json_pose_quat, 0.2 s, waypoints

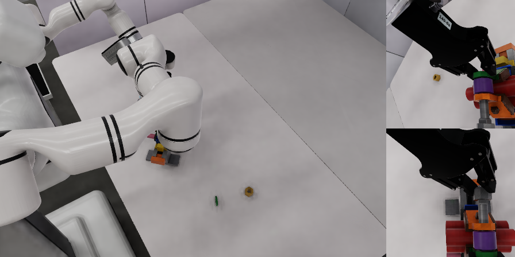R 327 -2 160, 17 17 -97, 71 -70 0, 25. L 389 66 163, 20 -72 -66, -50 50 -70, 22. Camera 115 -540 935, 29 50 -82, 86 -51 0
{"right": {"position": [0.327, -0.002, 0.160], "rotation": [0.049, -0.917, -0.381, -0.110], "gripper": 0.025}, "left": {"position": [0.389, 0.066, 0.163], "rotation": [0.020, 0.281, -0.867, 0.411], "gripper": 0.022}}

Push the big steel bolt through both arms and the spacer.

{"right": {"position": [0.328, 0.000, 0.161], "rotation": [0.051, -0.915, -0.384, -0.115], "gripper": 0.024}, "left": {"position": [0.390, 0.066, 0.163], "rotation": [0.017, 0.282, -0.867, 0.410], "gripper": 0.010}}
